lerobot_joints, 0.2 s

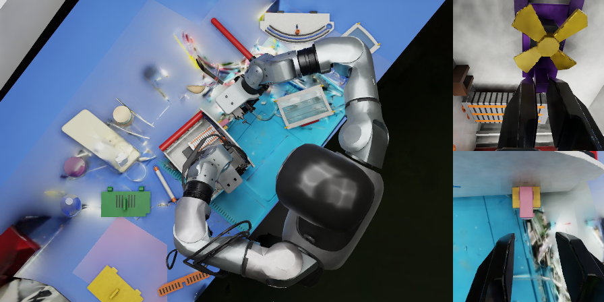R joints -67 -65 61 -7 44 39 39, 286 -114 69, 15 47 -87, 95 -32 -1, 32. L joints -94 35 -98 4 34 -23 -57, 277 20 34, 24 -3 -97, 27 96 3, 10. Camera 130 154 1206, 10 -15 -98, -84 -55 0
{"right_j1.pos": -66.6, "right_j2.pos": -65.4, "right_j3.pos": 61.1, "right_j4.pos": -7.3, "right_j5.pos": 44.2, "right_j6.pos": 38.5, "right_j7.pos": 39.3, "right_grip.pos": 39, "left_j1.pos": -93.6, "left_j2.pos": 35.0, "left_j3.pos": -97.6, "left_j4.pos": 4.3, "left_j5.pos": 34.3, "left_j6.pos": -23.1, "left_j7.pos": -57.3, "left_grip.pos": 12}

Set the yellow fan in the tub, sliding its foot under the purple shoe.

{"right_j1.pos": -66.6, "right_j2.pos": -65.4, "right_j3.pos": 61.1, "right_j4.pos": -7.3, "right_j5.pos": 44.2, "right_j6.pos": 38.5, "right_j7.pos": 39.3, "right_grip.pos": 40, "left_j1.pos": -93.3, "left_j2.pos": 35.5, "left_j3.pos": -97.6, "left_j4.pos": 2.9, "left_j5.pos": 33.6, "left_j6.pos": -22.7, "left_j7.pos": -58.4, "left_grip.pos": 0}
